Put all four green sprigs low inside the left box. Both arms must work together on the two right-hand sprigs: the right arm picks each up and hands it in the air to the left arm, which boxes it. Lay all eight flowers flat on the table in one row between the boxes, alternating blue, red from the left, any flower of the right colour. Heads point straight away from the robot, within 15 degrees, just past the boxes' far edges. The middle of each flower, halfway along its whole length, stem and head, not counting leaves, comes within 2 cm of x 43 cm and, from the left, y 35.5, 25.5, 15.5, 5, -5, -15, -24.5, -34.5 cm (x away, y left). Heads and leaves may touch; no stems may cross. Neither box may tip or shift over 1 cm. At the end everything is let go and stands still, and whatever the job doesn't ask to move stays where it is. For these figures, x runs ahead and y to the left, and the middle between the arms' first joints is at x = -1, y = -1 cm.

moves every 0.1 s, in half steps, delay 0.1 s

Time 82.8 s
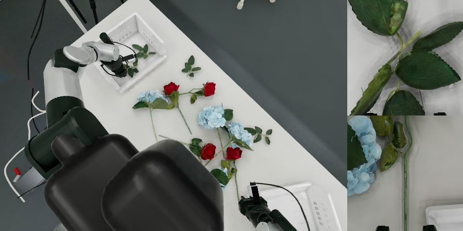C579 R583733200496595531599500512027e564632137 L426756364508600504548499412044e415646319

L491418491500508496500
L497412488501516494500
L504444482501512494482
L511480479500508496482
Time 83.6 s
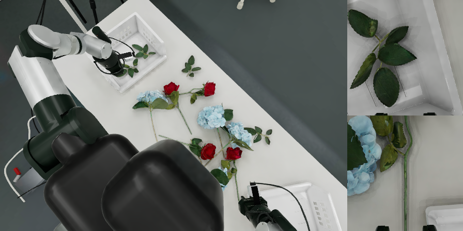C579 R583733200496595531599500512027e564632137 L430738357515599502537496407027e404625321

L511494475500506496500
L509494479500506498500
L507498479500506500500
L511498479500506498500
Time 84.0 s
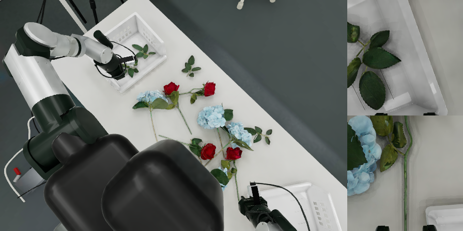C579 R583733200496595531599500512027e564632137 L432737353517598502533496406027e403622321

L515498478500506496500e491496495
L513498477
L511500475500504498500
L511500475500506498500
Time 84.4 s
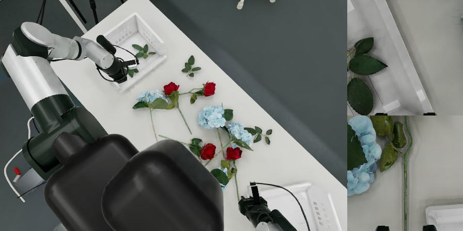C579 R583733200496595531599500512027e564632137 L436737348520598501530495405027e402621321

L513498475502506498500
L512498479502506498500
L512498479500506496500
L515498478500506496500
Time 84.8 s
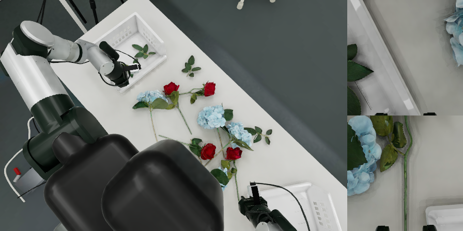C579 R583733200496595531599500512027e564632137 L439737343522598501526495403027e402620321

L513500475
L513500475500506498500
L515498478500506496500
L515498478500506498500
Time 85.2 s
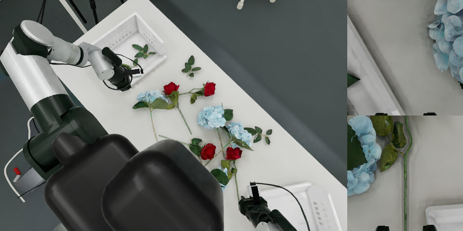C579 R583733200496595531599500512027e564632137 L442737338524597500522495403027e403620321

L515498478500506498500
L512498479500506498500
L511500477500506498500
L513500475500506496500
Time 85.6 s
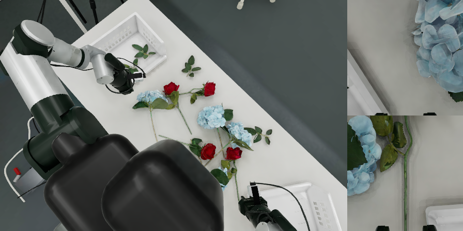C579 R583733200496595531599500512027e564632137 L446737333526597500518495402027e402620321

L515500474500504496500
L515500474500504498500
L515500472500506498500
L515500474498506498500
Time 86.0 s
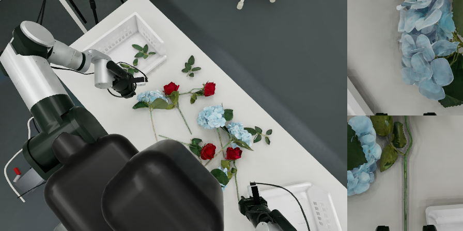C579 R583733200496595531599500512027e564632137 L449737329528596500515495401027e402620321

L515500474498506496500
L513500475500506496500
L513502473
L513502473500504498500
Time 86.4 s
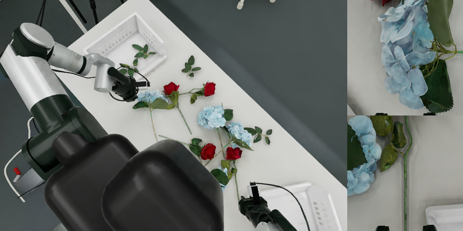C579 R583733200496595531599500512027e564632137 L452736324530595499511495401027e401622320

L515500474498506498500
L513500473498506498500
L517500474500506496500e491516491
L515500472500506496500
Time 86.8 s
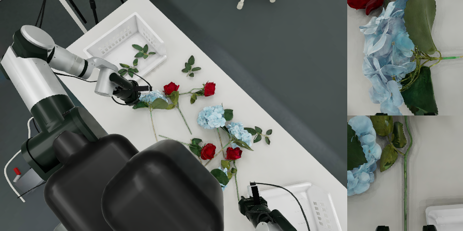C579 R583733200496595531599500512027e564632137 L455736319532595497507495400027e400623319

L513502471498504498500
L513502475500504498500
L515500476500506498500
L513500473500506498500
